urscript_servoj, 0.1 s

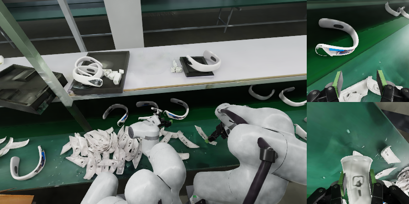R joints -16 -7 -16 -153 26 126 93, 322 -379 132, -5 47 -88, -60 69 40, 44. L joints 64 -48 -100 -141 -141 124 90, 483 -116 180, 49 -72 -50, -61 -69 39, 68. Camera -81 21 1073, 64 -4 -76, -10 -99 -3
servoj([-0.2714, -0.1161, -0.2763, -2.6671, 0.4542, 2.1934, 1.6208]) # right
rq_move(126) # right
servoj([1.1129, -0.8360, -1.7485, -2.4548, -2.4623, 2.1629, 1.5757]) # left
rq_move(58) # left

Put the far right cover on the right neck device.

servoj([-0.2556, -0.0326, -0.3271, -2.5880, 0.6956, 1.9126, 1.3571]) # right
rq_move(243) # right
servoj([1.0649, -0.7582, -1.6423, -2.5828, -2.4191, 1.8890, 1.7212]) # left
rq_move(56) # left
